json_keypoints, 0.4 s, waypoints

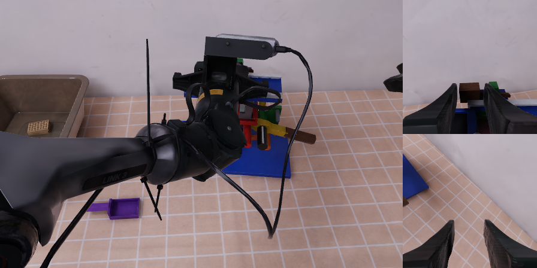R 473 -312 187, 63 31 -71, 65 -71 27, 32. L 487 -12 209, 97 -12 -19, -13 -99 -5, 31. Camera 14 18 543, 68 2 -73, -1 -100 -3
{"right": {"points": [396.7, -349.2, 271.5, 455.7, -293.2, 179.5, 489.8, -330.2, 193.7]}, "left": {"points": [370.5, 2.3, 232.0, 484.1, -37.2, 207.6, 490.7, 13.8, 210.0]}}

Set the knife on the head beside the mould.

{"right": {"points": [387.8, -441.7, 196.1, 461.1, -401.9, 106.0, 474.3, -451.7, 109.6]}, "left": {"points": [308.9, 14.7, 241.4, 420.8, -26.6, 212.9, 426.0, 23.0, 206.0]}}
